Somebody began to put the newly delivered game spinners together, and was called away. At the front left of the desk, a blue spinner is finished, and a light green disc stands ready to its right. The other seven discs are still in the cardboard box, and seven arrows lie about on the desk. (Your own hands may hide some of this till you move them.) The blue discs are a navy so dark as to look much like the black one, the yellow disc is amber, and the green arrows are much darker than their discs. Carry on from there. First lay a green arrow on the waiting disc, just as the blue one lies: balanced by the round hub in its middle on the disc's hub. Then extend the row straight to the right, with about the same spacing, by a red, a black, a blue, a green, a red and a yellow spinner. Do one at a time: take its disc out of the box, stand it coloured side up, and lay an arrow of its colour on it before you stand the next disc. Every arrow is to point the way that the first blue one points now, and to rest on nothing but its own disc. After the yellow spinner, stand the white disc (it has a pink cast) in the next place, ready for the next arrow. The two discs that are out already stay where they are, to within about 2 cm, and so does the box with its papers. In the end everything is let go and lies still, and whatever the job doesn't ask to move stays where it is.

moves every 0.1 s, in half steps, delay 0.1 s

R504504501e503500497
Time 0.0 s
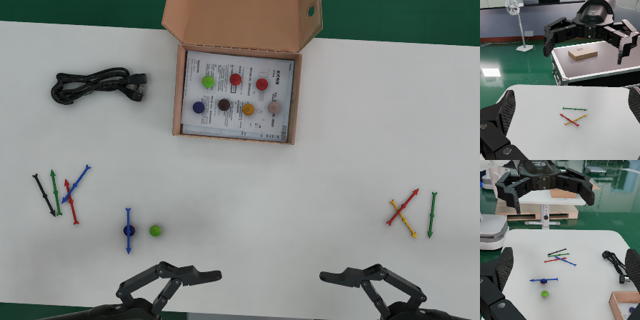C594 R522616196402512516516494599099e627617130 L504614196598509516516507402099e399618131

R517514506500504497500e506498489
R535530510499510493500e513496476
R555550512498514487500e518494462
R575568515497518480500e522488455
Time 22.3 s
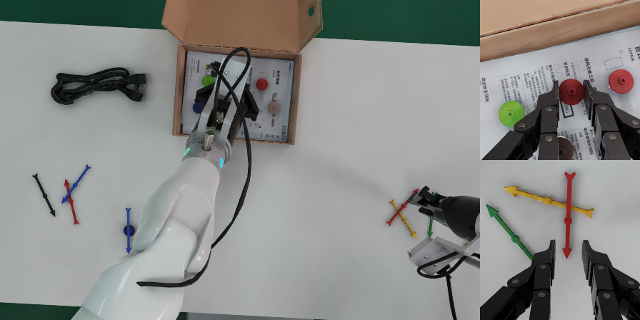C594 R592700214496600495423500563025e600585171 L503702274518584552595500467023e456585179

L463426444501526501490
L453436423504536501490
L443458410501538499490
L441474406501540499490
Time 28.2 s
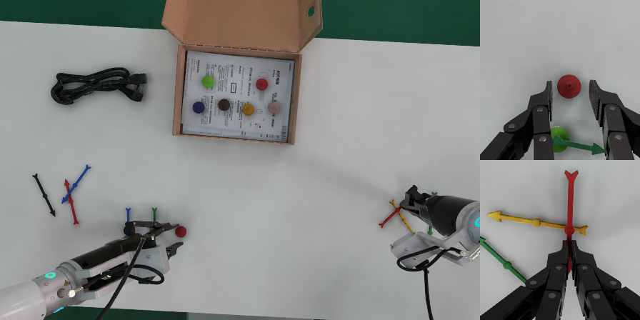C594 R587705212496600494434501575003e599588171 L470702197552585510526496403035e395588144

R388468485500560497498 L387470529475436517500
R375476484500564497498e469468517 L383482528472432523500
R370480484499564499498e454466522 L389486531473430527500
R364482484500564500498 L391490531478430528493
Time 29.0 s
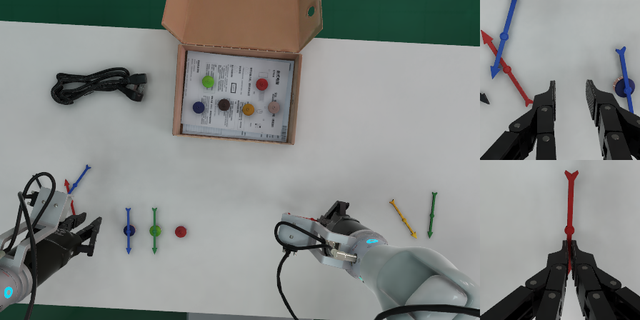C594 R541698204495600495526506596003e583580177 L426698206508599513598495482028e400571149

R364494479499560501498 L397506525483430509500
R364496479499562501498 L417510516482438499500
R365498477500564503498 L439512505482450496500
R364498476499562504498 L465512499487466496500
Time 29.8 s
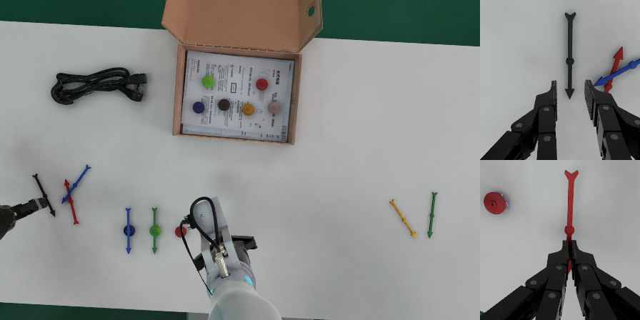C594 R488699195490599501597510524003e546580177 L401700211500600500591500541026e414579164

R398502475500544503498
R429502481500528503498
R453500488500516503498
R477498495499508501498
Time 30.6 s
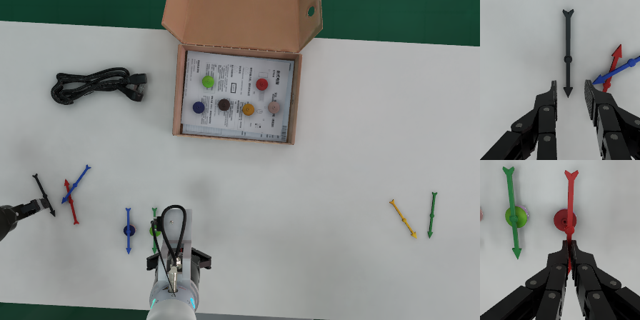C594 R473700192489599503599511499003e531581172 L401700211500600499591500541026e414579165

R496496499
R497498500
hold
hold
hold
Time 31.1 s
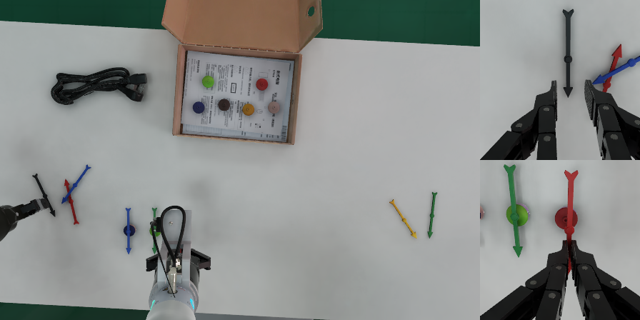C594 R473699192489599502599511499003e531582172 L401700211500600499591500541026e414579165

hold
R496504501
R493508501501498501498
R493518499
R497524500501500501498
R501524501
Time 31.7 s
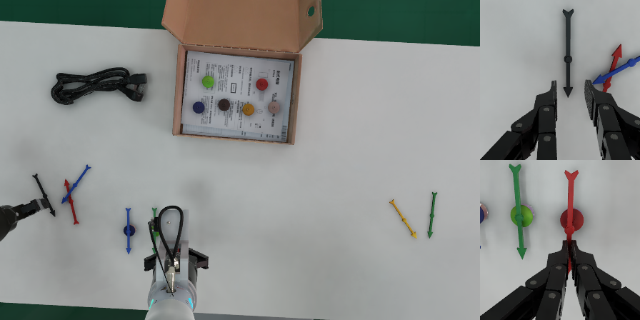C594 R471701192488599503599512500003e531583171 L401700211500600499591500541026e414579165

R501522501
R501516501
R501510501
R501506501
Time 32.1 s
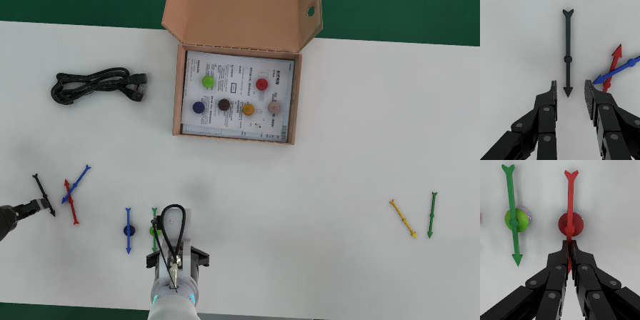C594 R471705192487599503599513499003e531585171 L401700211500600499591500541026e414579165

R503504503
hold
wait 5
R500500500500500500514
R500500500500500500508
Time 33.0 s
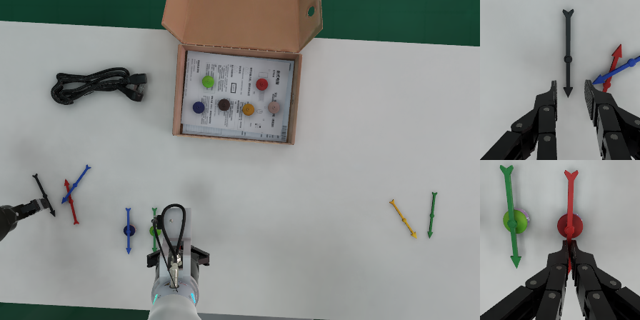C594 R471705192487599503599513500004e531585171 L401700211500600499591500541026e414579165

R500498500500500500519
R500498500500500500513
R501486504500498500510
R501474507
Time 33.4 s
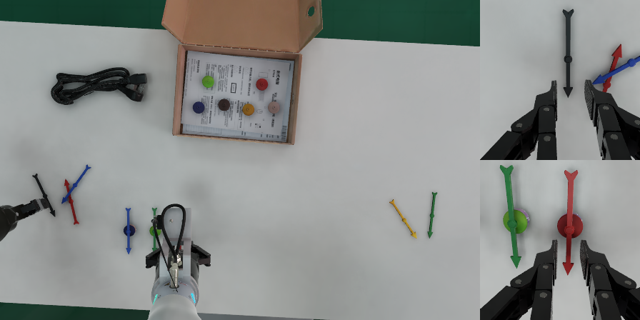C594 R471705192487599503599513501024e531584172 L401700211500600499591500541026e414579165

R513456538508496500500
R523444568514490497500
R535446607523484497500
R542454625525482497500
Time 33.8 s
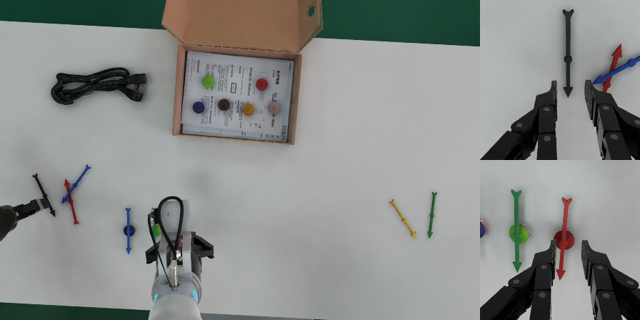C594 R475695204488599511599511510024e534579173 L401700211500600499591500541026e414579165

R546468635528480497506
R548476640530480498506
R548488637528480500508
R549492635528480503505e564524521
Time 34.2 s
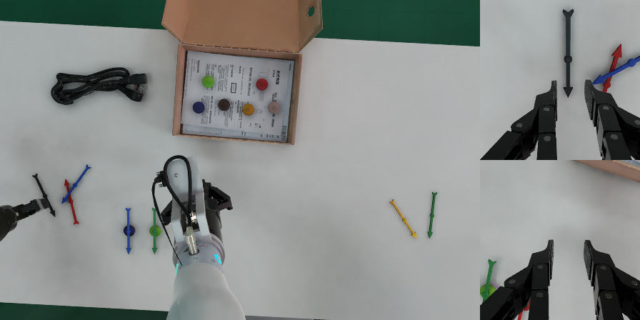C594 R483690231486595529596506528031e542578176 L401700211500600499591500541026e414579165

R548504631528480503506e569538518
R548512628527480504500
R542522606521484504500
R539526589517488506500
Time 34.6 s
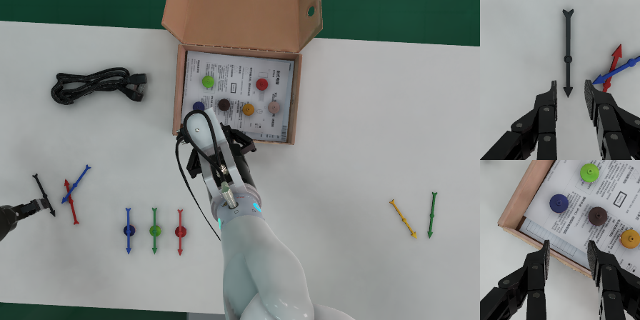C594 R491691253479588542591501542036e552583178 L401700211500600499591500541026e414579165

R523528551510492504500
R514528525
R500516508
R494506500
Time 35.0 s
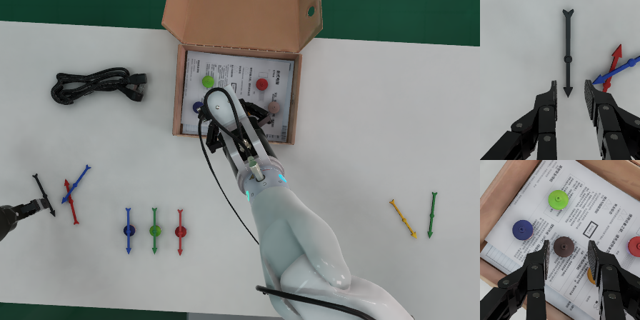C594 R496697264476585547589499546037e557590179 L401700211500600499591500541026e414579165

R491498497
R496498499
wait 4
R497504503500504500500
R494508506500508500500
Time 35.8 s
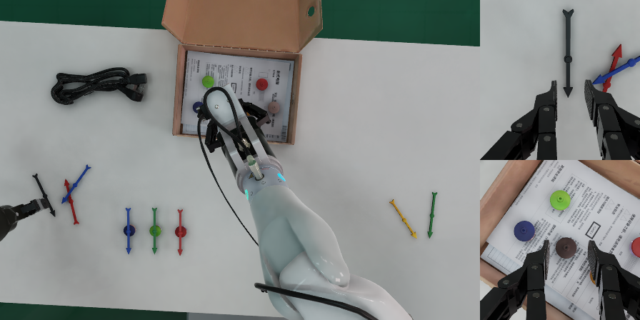C594 R495696264476585547589500546037e556591178 L401700211500600499591500541026e414579165

R493524504501508499500
R493538501501506499500
R496540499
R496536499
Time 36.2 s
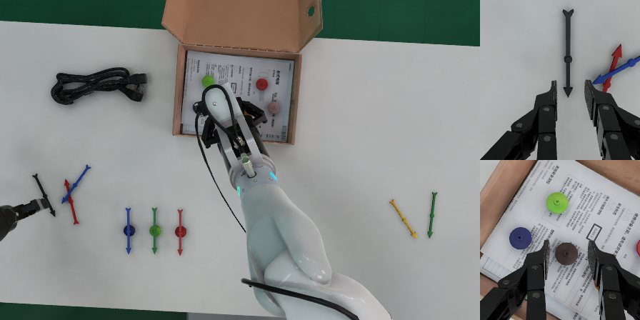C594 R494701265478585549591500541037e552594177 L401700211500600499591500541026e414579165

R500524500
R497516497
R499508499
R499504499
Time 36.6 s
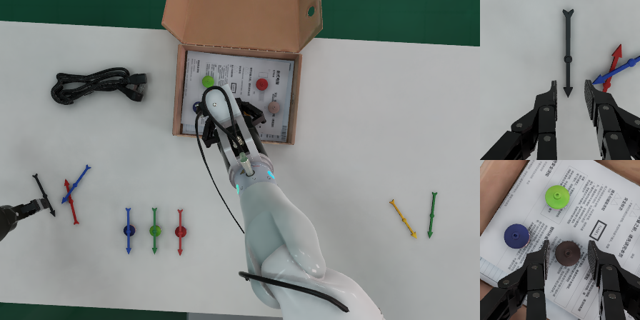C594 R494705265479585549591499541037e550597176 L401700211500600499591500541026e414579165

hold
hold
hold
R499502499500502500464
R499502499500502500464
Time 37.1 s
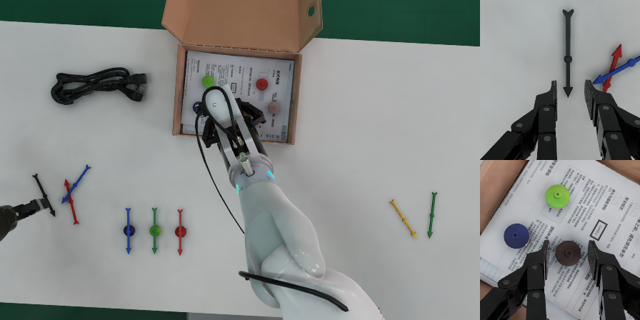C594 R494705265479585549592500540025e550597176 L401700211500600499591500541026e414579165

R500500500500500500476
R501500501500500500478
R501500501500500500478
R500500500500500500478
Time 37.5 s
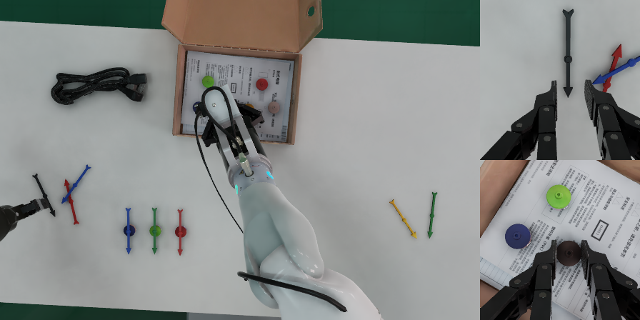C594 R493705265479585549591500541023e549597176 L401700211500600499591500541026e414579165

R499488499
R500476497
R503444489500492500490
R505420480500486497490
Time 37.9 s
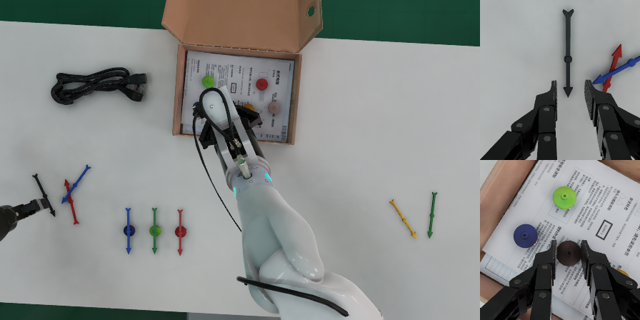C594 R492701262477585547590501543023e554593177 L401700211500600499591500541026e414579165

R505414452501472499490
R496424421501458499490
R502454401501448499490
R503474397500446500490
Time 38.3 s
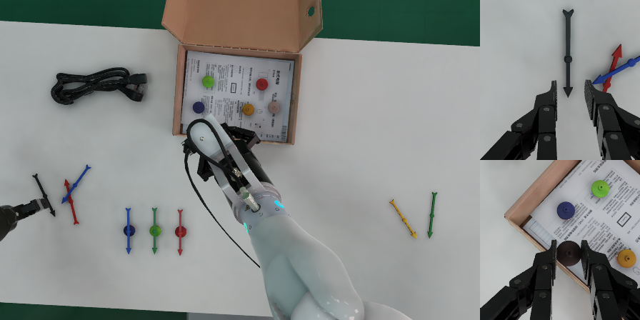C594 R489687246465585539574499568023e569583179 L401700211500600499591500541026e414579165

R499502387499446501490
R493514387500446503490
R490530384499446501490
R490538384496446501490
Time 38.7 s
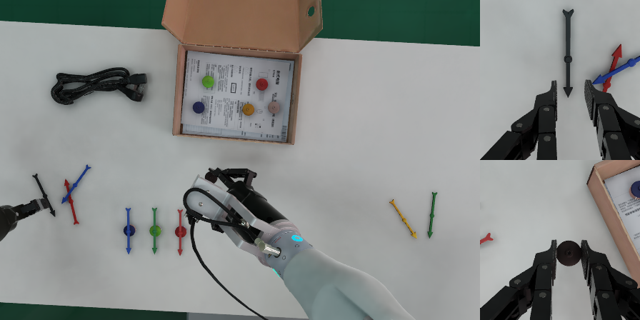C594 R487689223452585522539498592023e583585177 L401700211500600499591500541026e414579165

R489548386496448501490
R491558390496452501490
R494558412497464500490
R494552435496474499490
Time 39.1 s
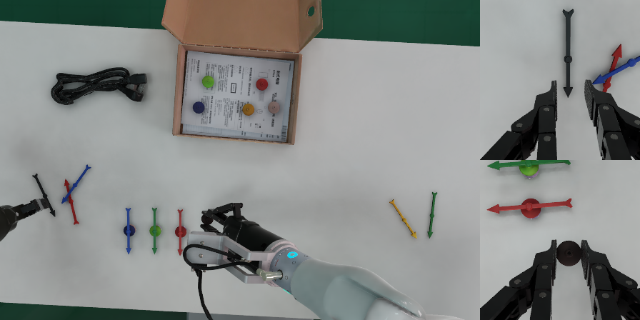C594 R485700202447585504506499600023e586594176 L401700211500600499591500541026e414579165

R495540462499482499490
R494530475497492500490
R498520487
R499512496
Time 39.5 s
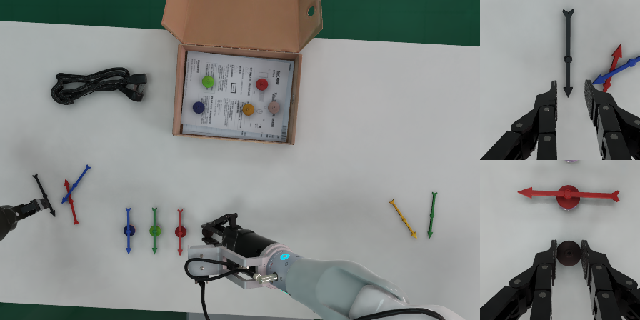C594 R485706197448585498497500600023e584599175 L401700211500600499591500541026e414579165

R499504501
hold
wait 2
L501508499
L501514499
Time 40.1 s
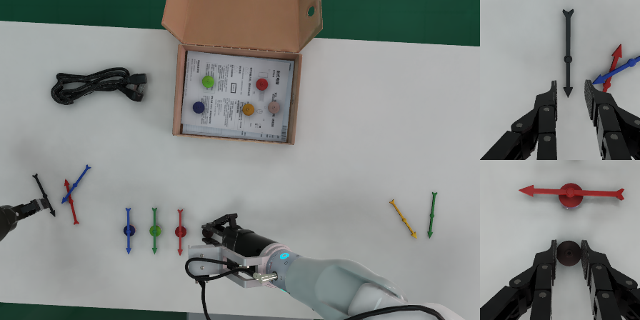C594 R485707196447585498497500600023e584600175 L401700211500600499591500541026e414580165

L500528497
L499536496
L501536496
L503530497e516528510
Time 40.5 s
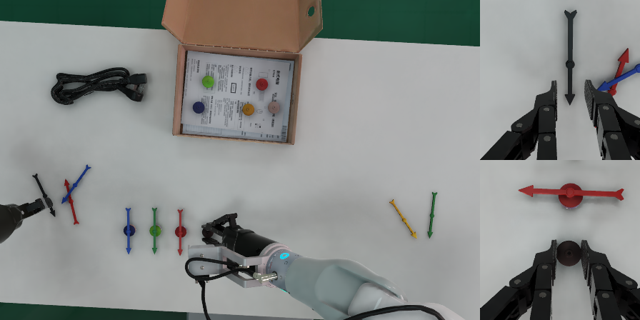C594 R485707196447585498497500600023e584600175 L401706211500600499591501541026e415582165

L503522500e516522510
L500514500e514520508
L500506500e513514507
L500504497e510510507
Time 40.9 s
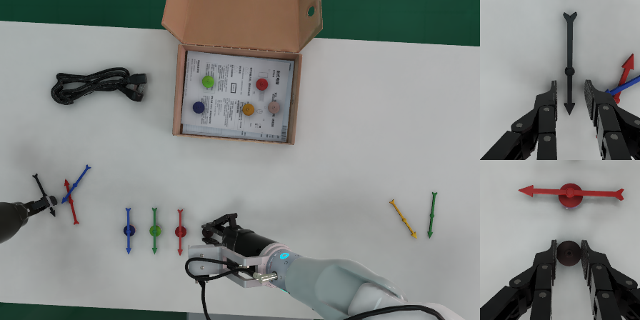C594 R485707196447585498497500600023e584600175 L401709211500600499591500541026e415585165

Le510508507
Le510510507
Le510510507
Le510510507
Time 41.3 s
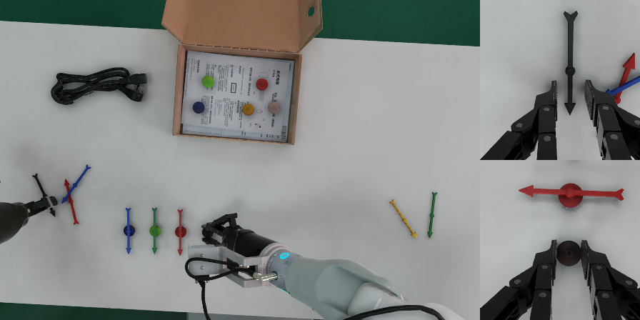C594 R485707196447585498497500600023e584600175 L401709211500600499591500541026e415585165

Le510510507
Le510510507
R500500500500498500514 L500500500499500499474e510508507
R500500500500498500514 L501500499499500499474e510508507
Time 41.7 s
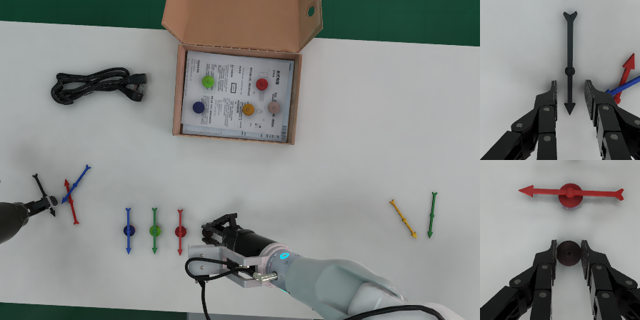C594 R484707197447585498497500600023e584600175 L401709211500600499591500541021e415585165

R500502497500500500512 L504502499500500500484
hold
Le507506504
Le510510507
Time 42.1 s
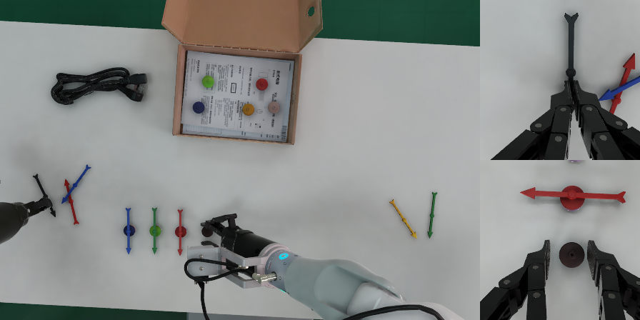C594 R484707196447585498497500600036e584600175 L401709211500600499591500541003e415584165

Le510510507
R506488506 L501486499e504498504
R509476508 L501474499e500484500
R529458528500500497500 L524444498500504500498e486450489
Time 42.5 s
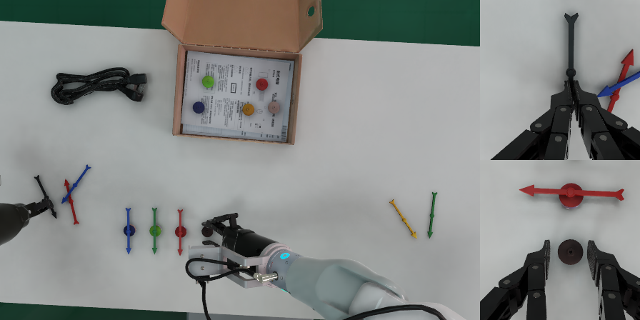C594 R485705197447585498497500600036e585598175 L402707210500600499592500540003e414581165

R546448542500500494500 L545424494500506500498
R571446570501514493500 L581426492503514500498
R584450580500526492500 L602440485501516501498
R594458587498544490500 L621462482501520499498
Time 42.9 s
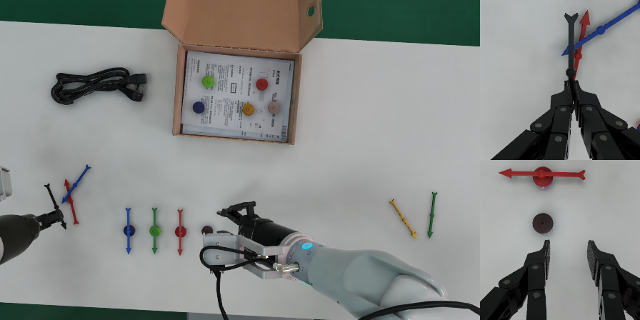C594 R498696208452588502505500600036e589590175 L419696205501600497594500535003e413570163

R590462585500558492500 L623476486503522500498
R588468584501566490500 L626490481501522501498
R588468584500570492500 L627496482501524501498
R580470581500572492500 L629504480501524501498
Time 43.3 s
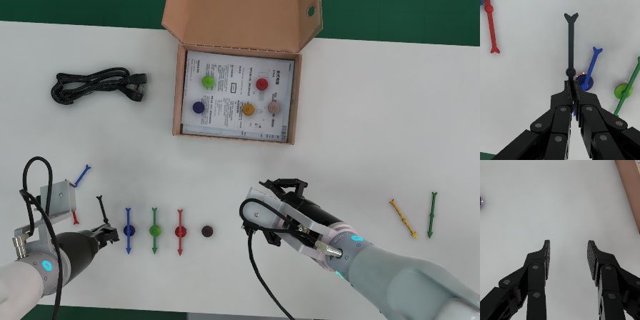C594 R516690224463591520552502586036e594580174 L444694200501600497598500522003e420563165

R577474576500574492500 L631508480501522501498
R560478562500562494500 L634514480500522500498
R549482550499552496500 L633518479499524501498
R534490534499536496500 L613520479499520501498
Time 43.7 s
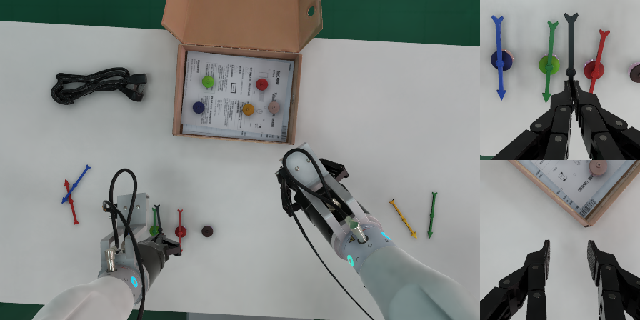C594 R530686238479592532586501551036e592573174 L470696195500600496600500509003e434561172

R520492520499522496500 L599518482500518500498
R507496507499510499500 L565512491501512501498
L544508495501508501498
L518504501
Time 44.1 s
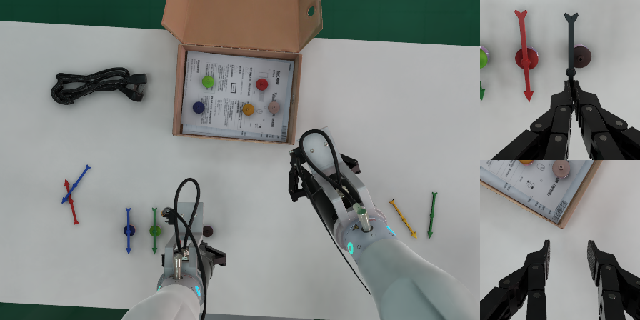C594 R532685240484593534591500542036e589571175 L484699192499600496600501500003e446563176

L507500504
L501498507
L501498507
L501498507
L501498507
L500498506
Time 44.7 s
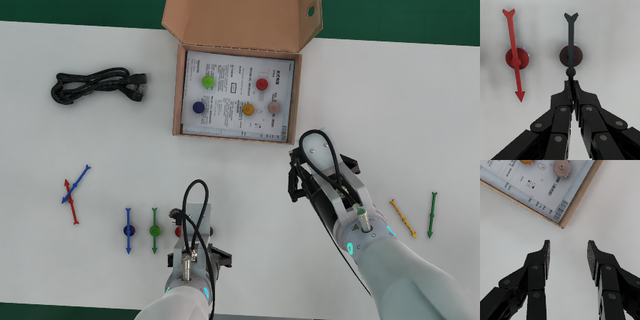C594 R532685240484593534591500542036e589571175 L485699192499600497600501500003e448563177

hold
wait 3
L500504500
L503510500
L503520500
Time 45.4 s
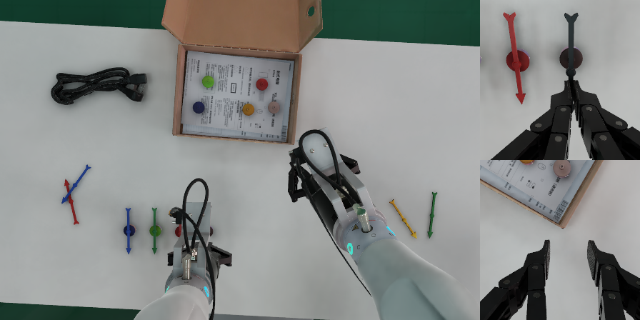C594 R532685240484593534591500542036e589571175 L486699193499600497600501499003e448563177

L501526499
L500526497
L500522497
L499514499
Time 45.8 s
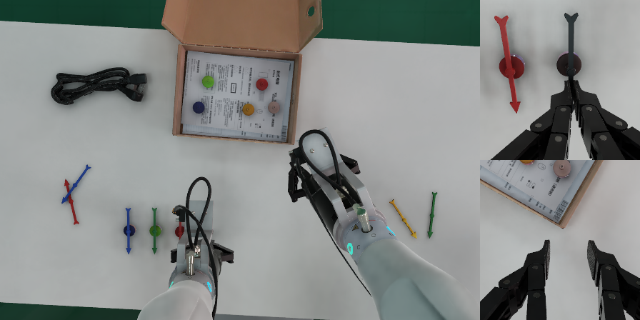C594 R532685240484593534591500542036e589571175 L486704193499600497600501499003e449566178

L499510499
L497506500
L499504499
hold
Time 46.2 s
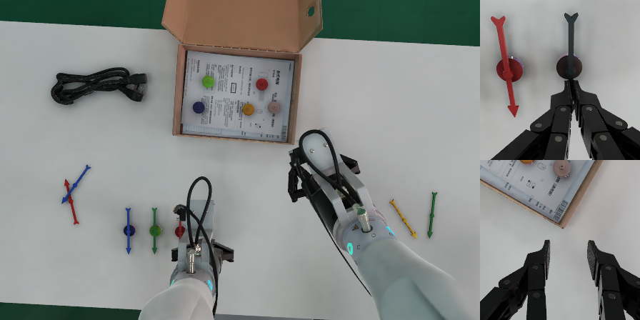C594 R532685240484593534591500542036e589571175 L486705193499600497600501499003e449567178

hold
L497502500501500501514
L497502500501500501508
L499500499500502500519
L500498500500500500513
L497488503500504500510
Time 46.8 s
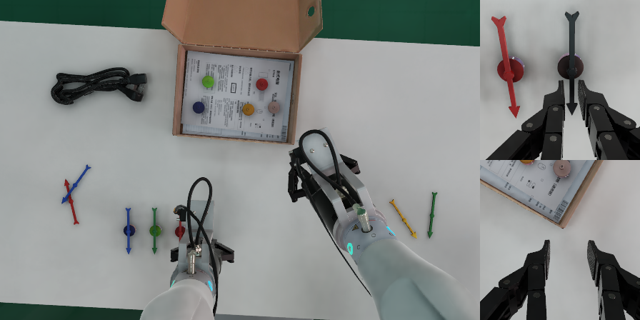C594 R532685240484593534591500542036e589571175 L486705192499600497600501499021e449566178

L494476503500510500500
L477466512500536500500
L461464517500560500500
L442470525500576500500
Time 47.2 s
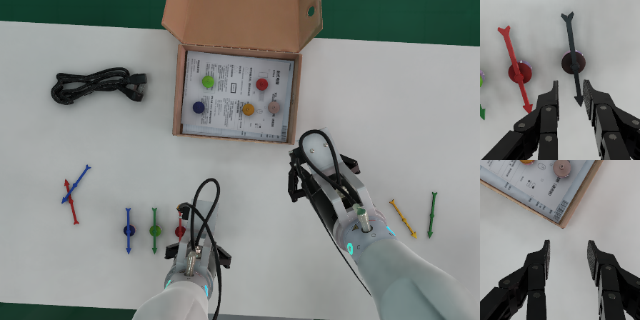C594 R532685240484593534591500542036e589571175 L482700194498600497596501472023e446565177

L435476529499586501500
L430484529499588501500
L432492526499590501500
L431496525499588501500
